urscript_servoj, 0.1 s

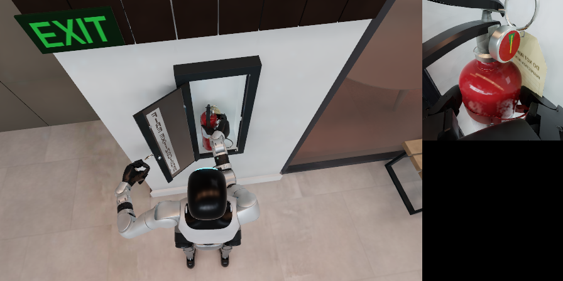R joints -59 14 -13 31 -13 47 -36, 465 -9 947, 66 70 -27, 72 -69 -3, 74, tips -16 41 135, -18 127 129, -48 46 59. L joints 11 57 -2 22 -66 -11 -37, 235 265 918, 16 -97 16, 99 16 -2, 0, tips -1 80 121, 1 86 128, 45 45 60. Camera -199 -20 1946, 48 1 -87, -2 -100 -2
servoj([-1.0237, 0.2493, -0.2308, 0.5337, -0.2238, 0.8206, -0.6227]) # right
rq_move(54) # right
set_thumb([-0.016, 0.041, 0.135]) # right
set_index([-0.018, 0.127, 0.129]) # right
set_middle([-0.048, 0.046, 0.059]) # right
servoj([0.1881, 0.9931, -0.0292, 0.3920, -1.1514, -0.1933, -0.6468]) # left
rq_move(255) # left
set_thumb([-0.001, 0.080, 0.121]) # left
set_index([0.001, 0.086, 0.128]) # left
set_middle([0.045, 0.045, 0.060]) # left

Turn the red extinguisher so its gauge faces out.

servoj([-1.0934, 0.3376, -0.3475, 0.6384, -0.2334, 0.7377, -0.9088]) # right
rq_move(120) # right
set_index([-0.018, 0.128, 0.129]) # right
